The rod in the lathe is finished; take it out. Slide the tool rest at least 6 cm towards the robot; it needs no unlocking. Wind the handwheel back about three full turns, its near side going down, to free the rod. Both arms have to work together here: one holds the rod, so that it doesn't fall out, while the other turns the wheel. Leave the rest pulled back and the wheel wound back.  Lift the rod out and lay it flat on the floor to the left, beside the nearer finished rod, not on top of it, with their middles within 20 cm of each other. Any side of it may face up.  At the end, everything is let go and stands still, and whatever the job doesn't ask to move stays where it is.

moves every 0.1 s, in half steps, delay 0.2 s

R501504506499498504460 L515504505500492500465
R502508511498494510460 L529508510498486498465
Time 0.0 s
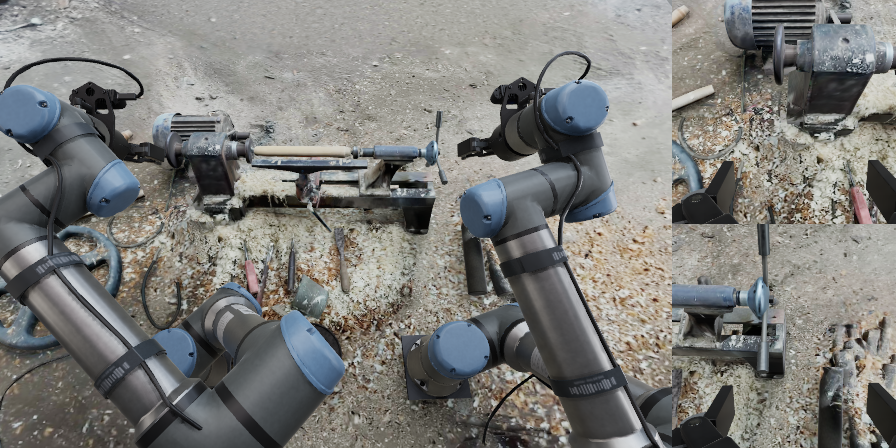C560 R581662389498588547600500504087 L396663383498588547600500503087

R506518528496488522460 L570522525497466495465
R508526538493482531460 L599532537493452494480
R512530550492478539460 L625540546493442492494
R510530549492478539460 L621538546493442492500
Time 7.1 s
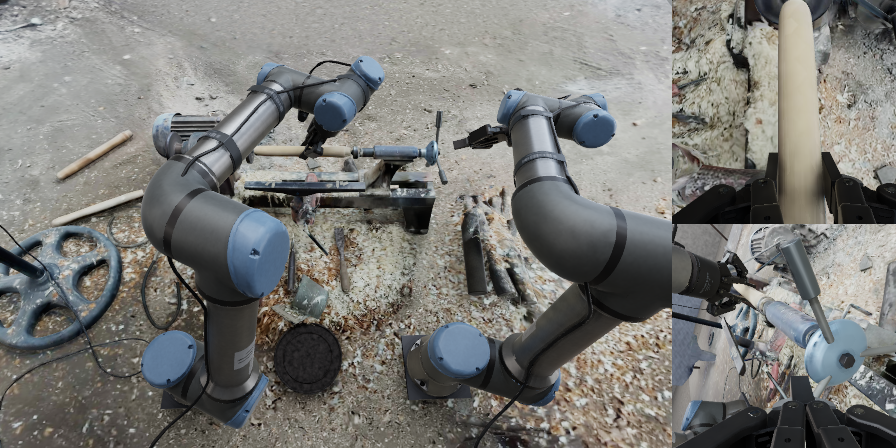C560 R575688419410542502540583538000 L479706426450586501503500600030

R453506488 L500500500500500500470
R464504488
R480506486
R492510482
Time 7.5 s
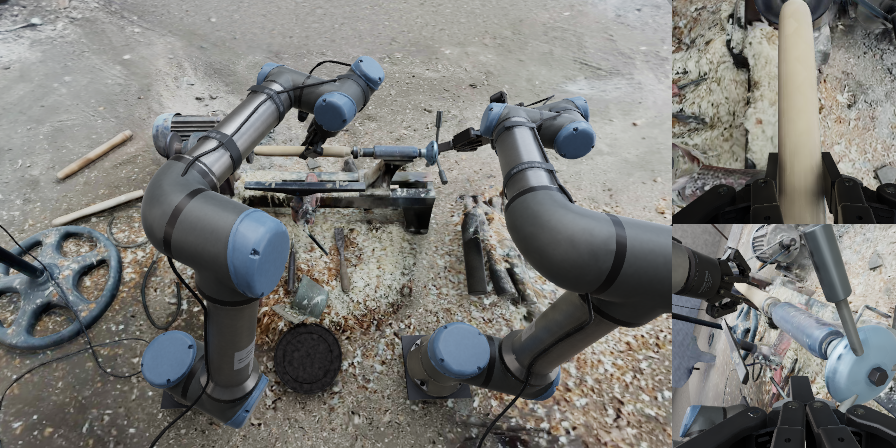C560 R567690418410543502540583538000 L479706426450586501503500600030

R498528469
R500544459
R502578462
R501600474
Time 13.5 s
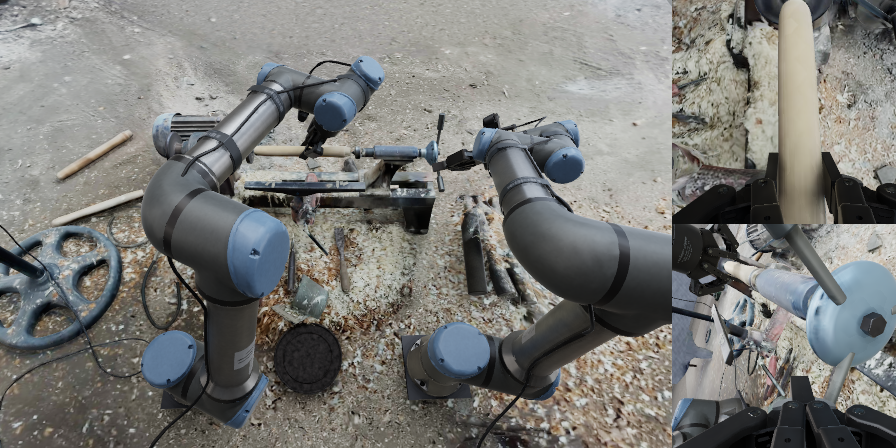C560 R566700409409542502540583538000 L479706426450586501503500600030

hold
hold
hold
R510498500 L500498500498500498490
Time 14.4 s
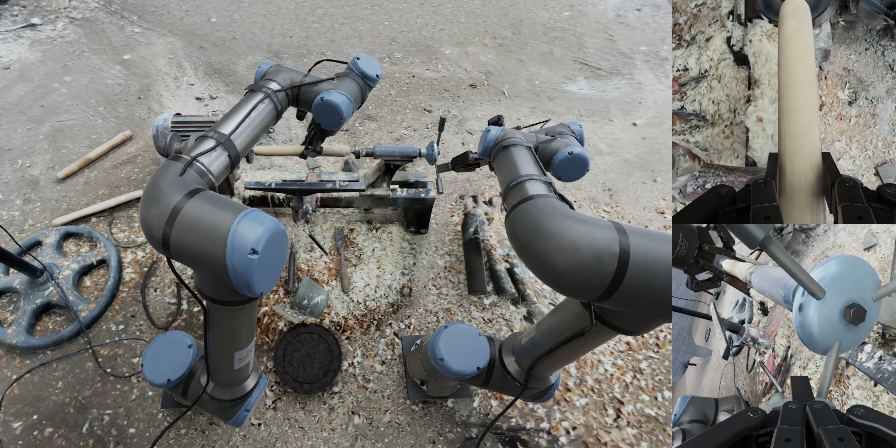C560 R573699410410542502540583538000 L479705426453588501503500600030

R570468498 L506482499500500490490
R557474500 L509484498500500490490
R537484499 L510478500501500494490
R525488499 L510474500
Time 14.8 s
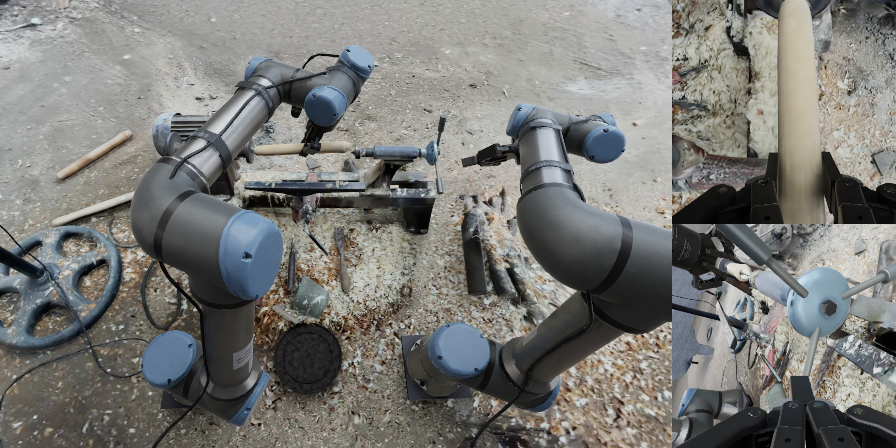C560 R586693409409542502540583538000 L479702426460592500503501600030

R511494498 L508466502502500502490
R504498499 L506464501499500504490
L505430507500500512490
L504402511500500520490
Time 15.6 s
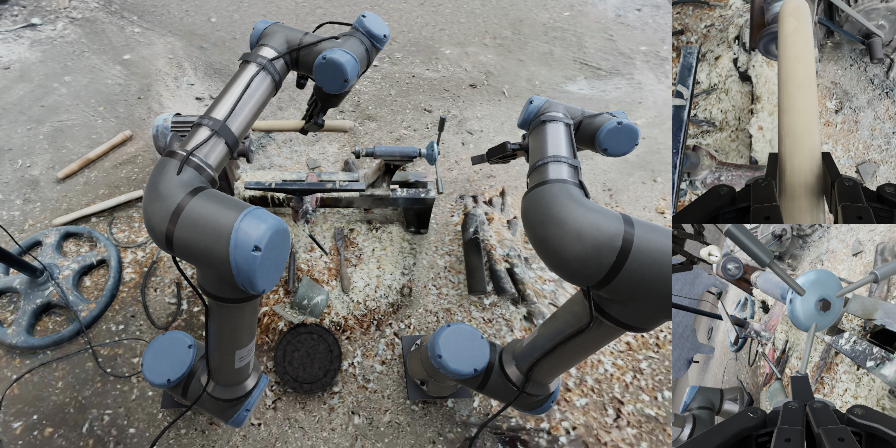C560 R589691409410543502540583538000 L474682430450587500501500600030

L343500539500490500490
L343498537502492500490
L343498539500490500490
L343498537500492500490
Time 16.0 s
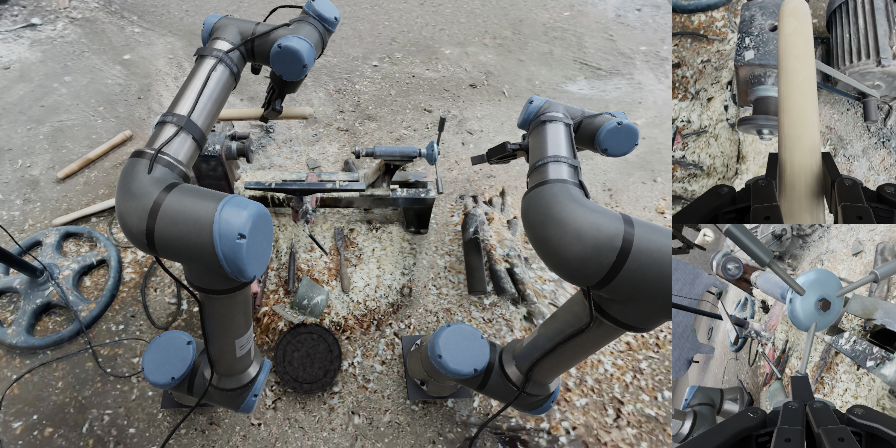C560 R589691409410542502540583538000 L447681437450586497495500600030

L343500537500490500490
L343500537500490500490
L343500537500490500490
L345500539500492500490
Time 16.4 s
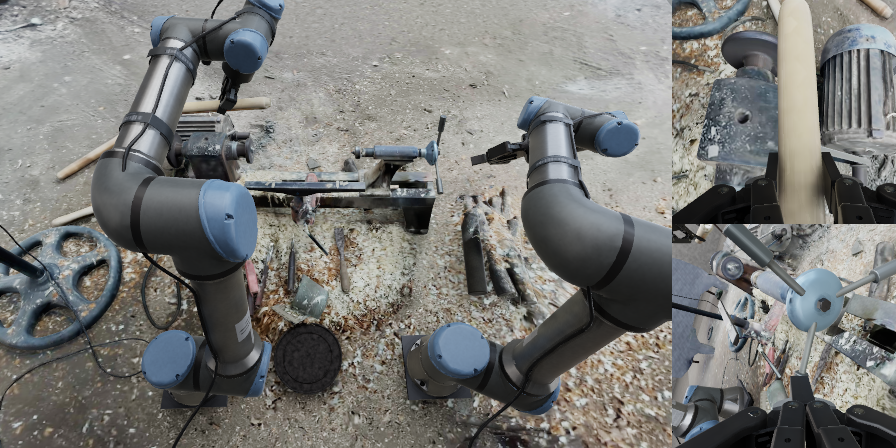C560 R589692409410542502540583538000 L418681444450586494489500599030

L345502539500492500490
L343504537500490500490
L342508533500490500490
L341512530502490500490
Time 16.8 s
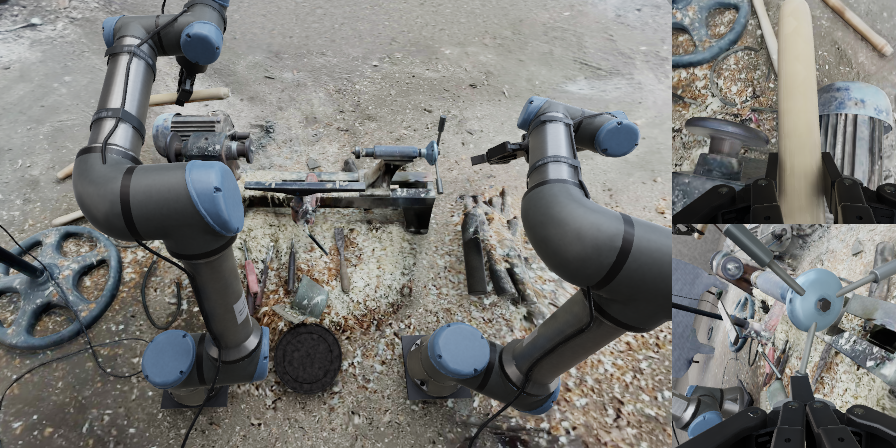C560 R589692409410542502540583538000 L390681451451587491483501599030

L341516526502492500490
L342522522500490500490
L344526515500490500490
L342530512500490500490
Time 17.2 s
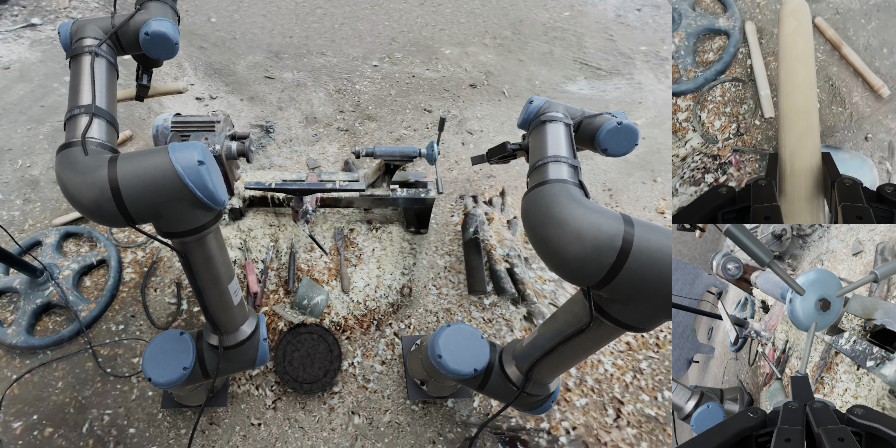C560 R589692409410542502540583538000 L361684456451587489477500597030

L344536504500492500490
L344542502500492500490
L354560494500490500490
L362576488500490500490
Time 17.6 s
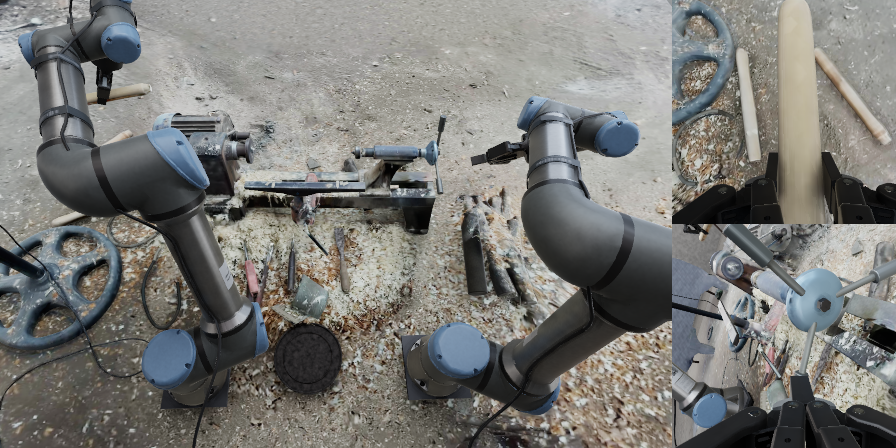C560 R589692409410542502540583538000 L333690457452587486472500596030

L383602474500490500490
L397618464500490500490
L423636456500490500490
L436640452500490500490
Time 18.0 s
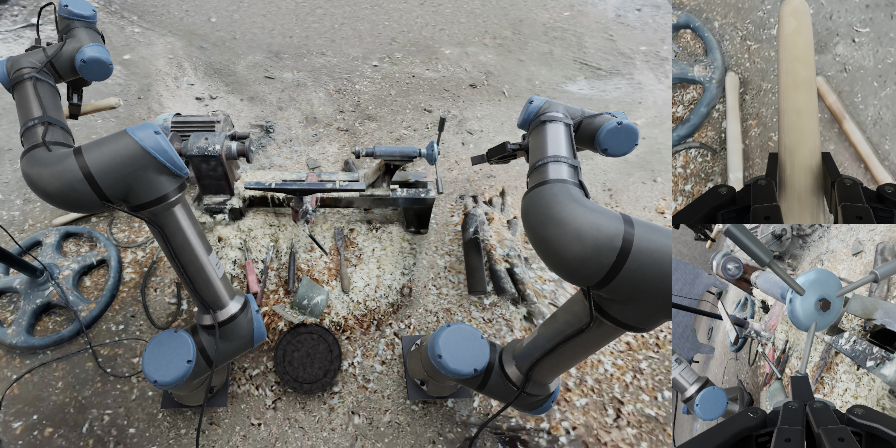C560 R589692409410542502540583538000 L310707453453586483466500594030

L451648451498490500490
L454648454500490498490
L467654464500494500490
L477658473
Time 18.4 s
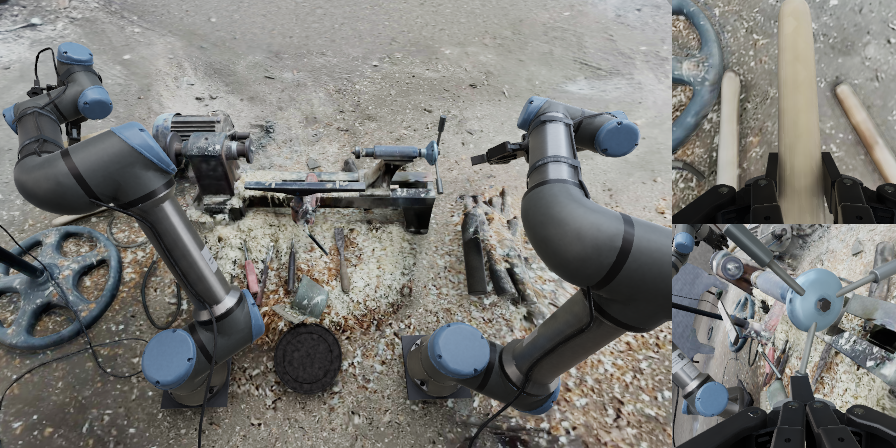C560 R589692409410542502540583538000 L300732445454586480460500591030

L489638485
L492616490
L495574495
L497552495
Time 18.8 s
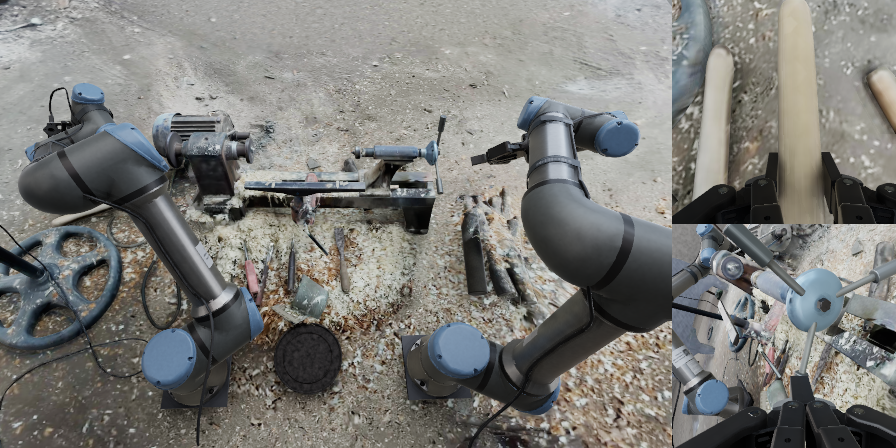C560 R589692409410542502540583538000 L296757441454586479459500591030

L498522498
L500512498
hold
hold
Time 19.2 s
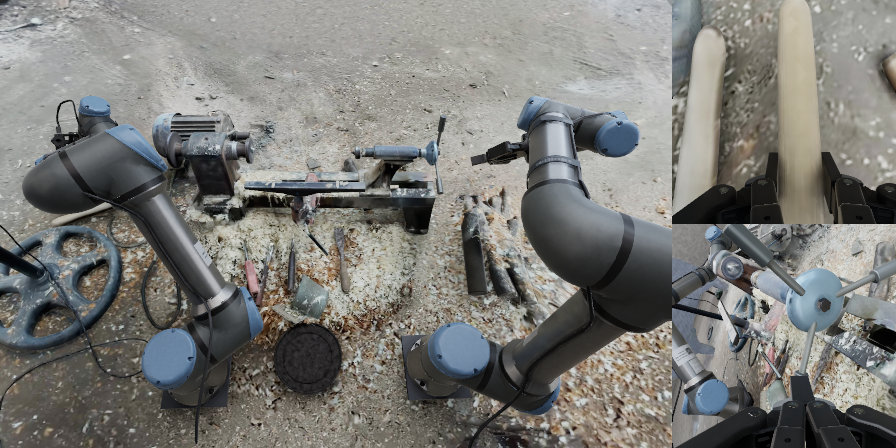C560 R589692409410542502540583538000 L296763441454586479459500591030

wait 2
L502514500
L502524500
L502538500
L500542500
L502540500
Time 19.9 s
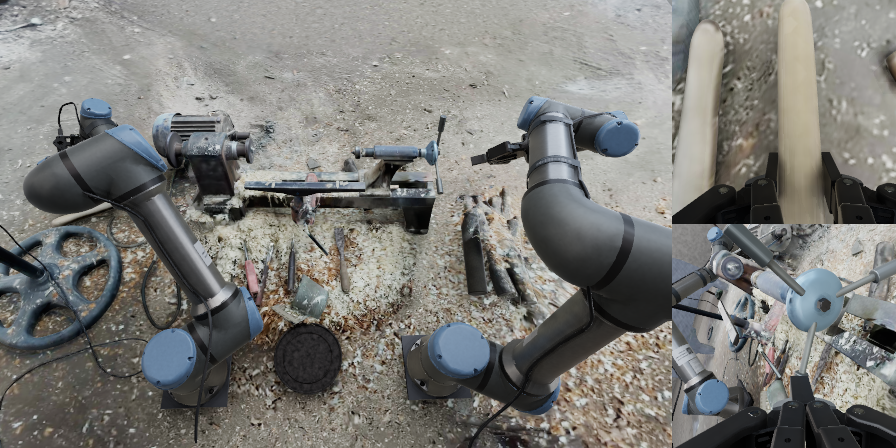C560 R589692409410542502540583538000 L296767440454586479459500591030

L502532500
L502522500
L500516500
L500510500
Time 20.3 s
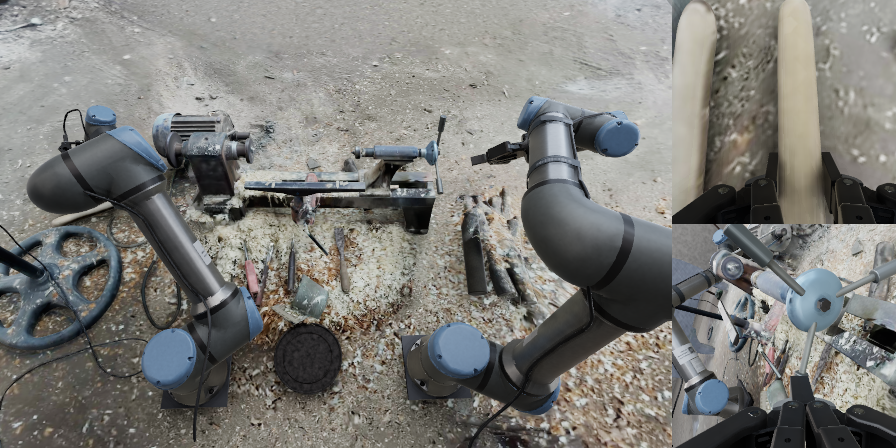C560 R589692409410542502540583538000 L296773440454586479459500591030

L502508500
L502504500
hold
hold
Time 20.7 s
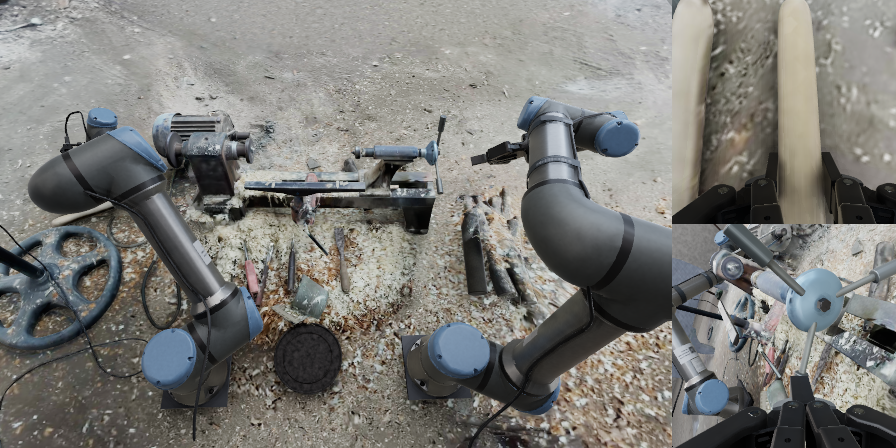C560 R589692409410542502540583538000 L296774440454586479459500591030

hold
L500500500500500500522
L500500500500500500522
L500500500500500500522
L500500500500500500517
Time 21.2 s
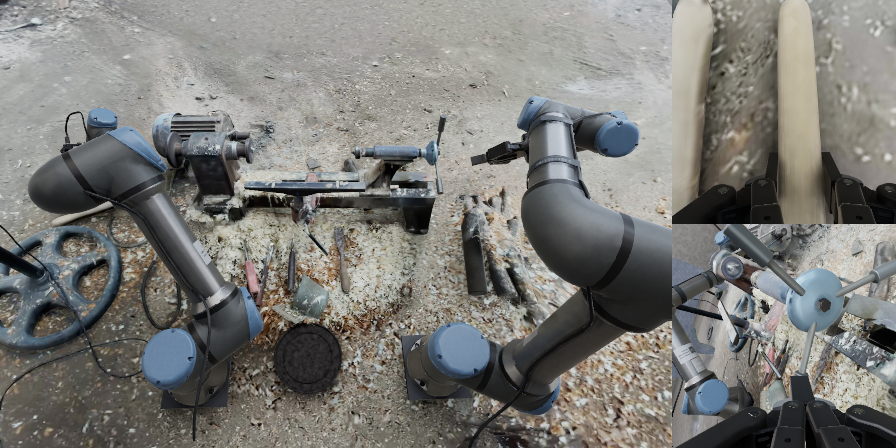C560 R589692409410542502540583538000 L296774440454586479459500591035

L500500500500500500505
hold
hold
hold
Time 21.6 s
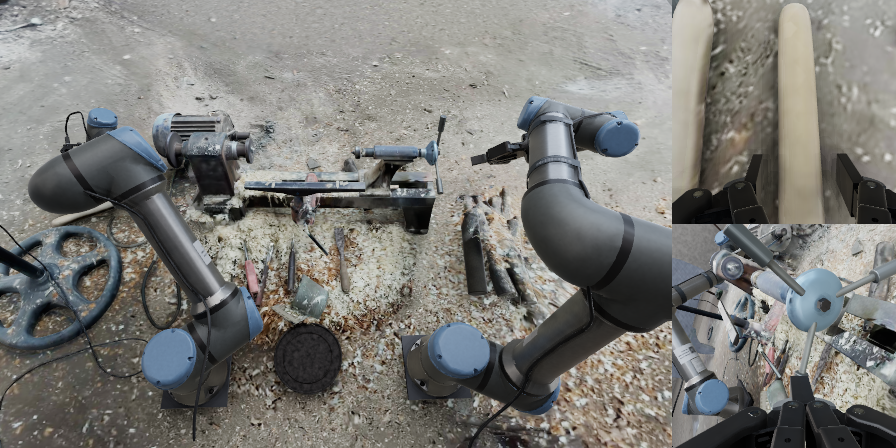C560 R589692409410542502540583538000 L296774440454586479459500591052

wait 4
L502486500
L504470503
L507424504
L509386506
L509362508
L509362508
L507394506
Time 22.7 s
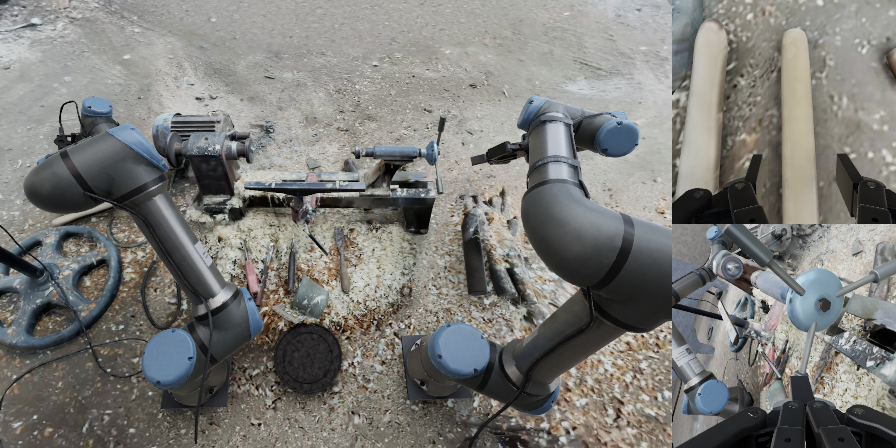C560 R589692409410542502540583538000 L298758441454587479459500591052

L505424503
L502466502
L500482502
L498494502
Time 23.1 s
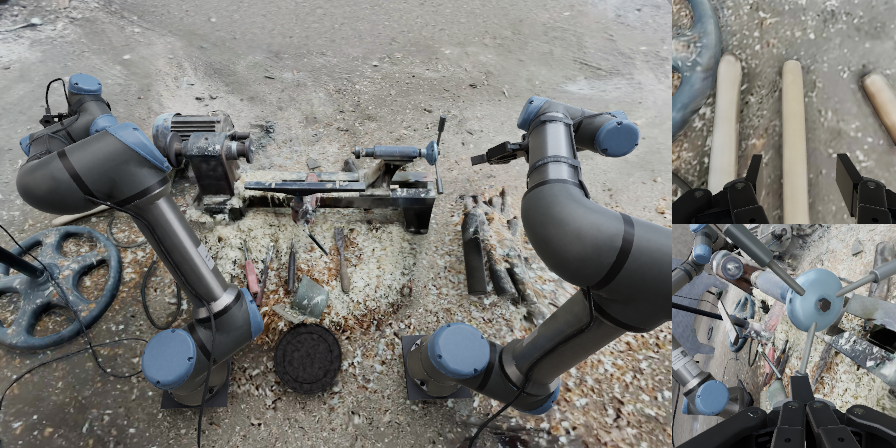C560 R589692409410542502540583538000 L299744442454586479459500591052

L498494502
L498494502
L500496500
hold
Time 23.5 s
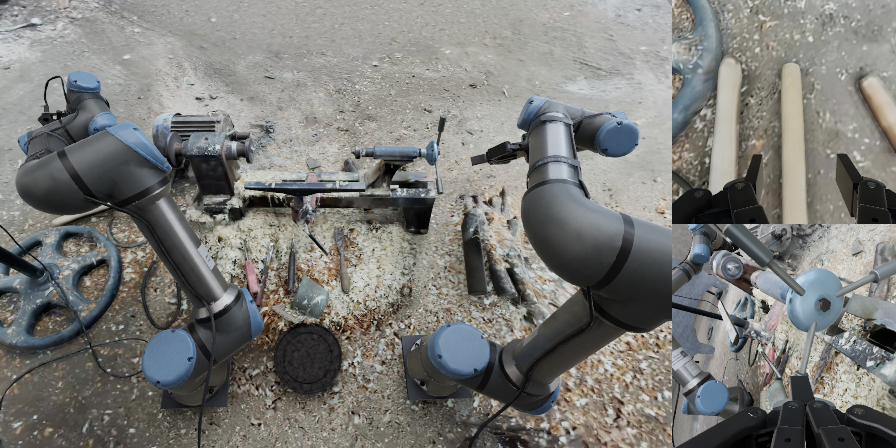C560 R589692409410542502540583538000 L299743442454586479459500591052

hold
hold
hold
R500500500500500500540
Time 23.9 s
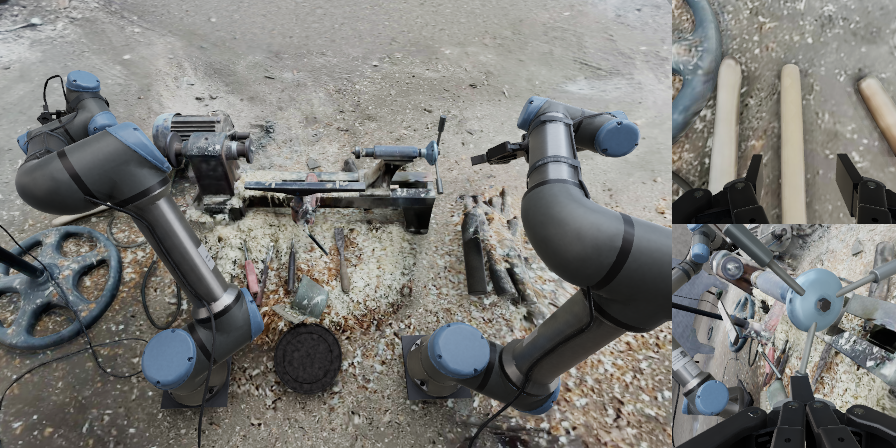C560 R589692409410542502540583538000 L299743442454586479459500591052

R500500500500500500540
R500500500500500500540
R500500500500500500539
R500500500500500500526
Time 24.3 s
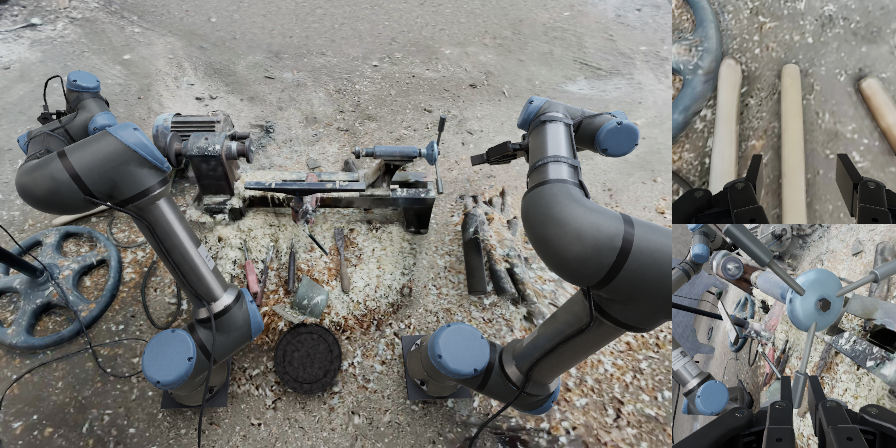C560 R589692409410542502540583538025 L299743442454586479459500591052

R500500500500500500514
hold
hold
hold
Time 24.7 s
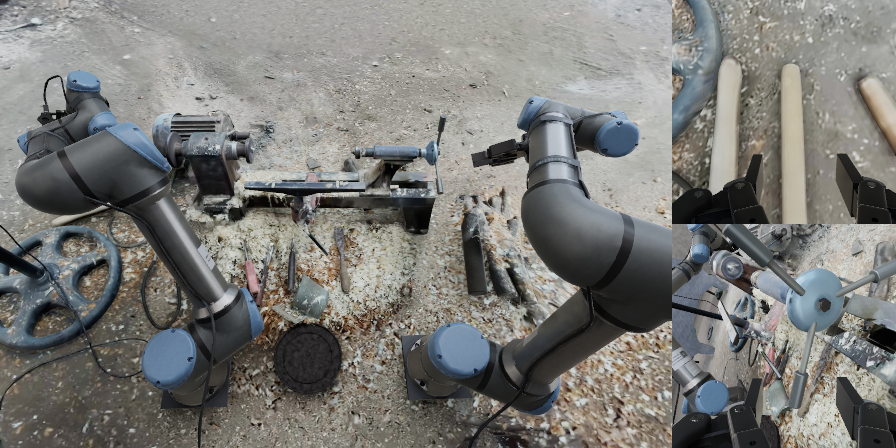C560 R589692409410542502540583538052 L299743442454586479459500591052

hold
hold
hold
hold
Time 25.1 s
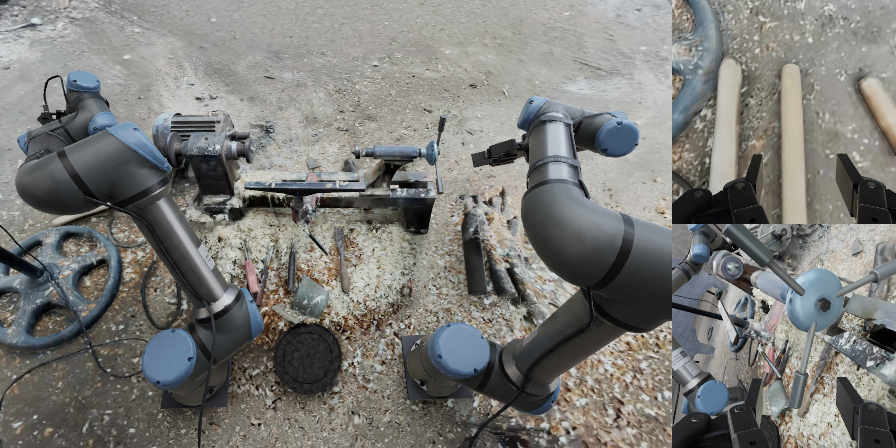C560 R589692409410542502540583538052 L299743442454586479459500591052

hold
hold
hold
hold
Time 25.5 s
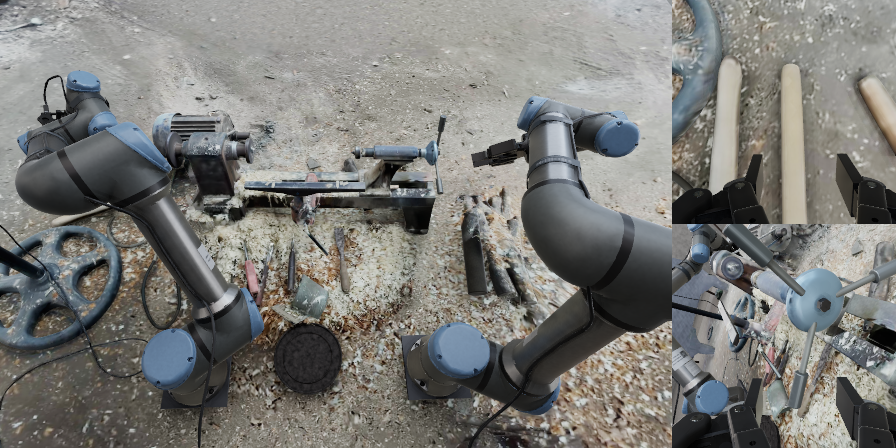C560 R589692409410542502540583538052 L299743442454586479459500591052

hold
hold
hold
hold
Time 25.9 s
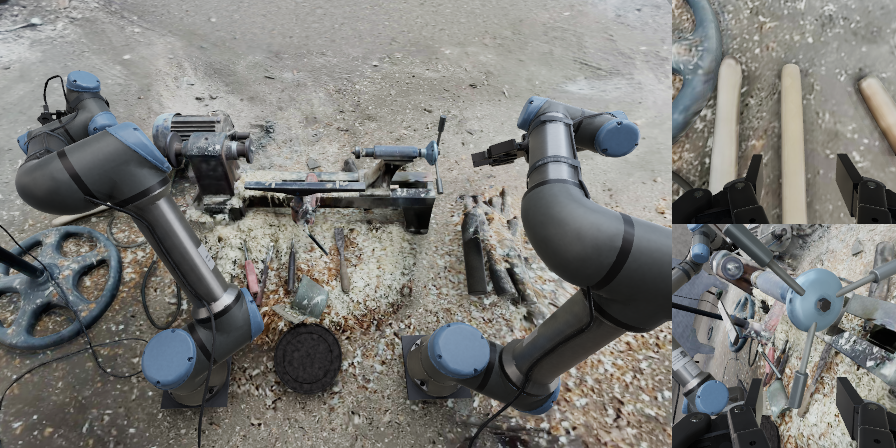C560 R589692409410542502540583538052 L299743442454586479459500591052

done
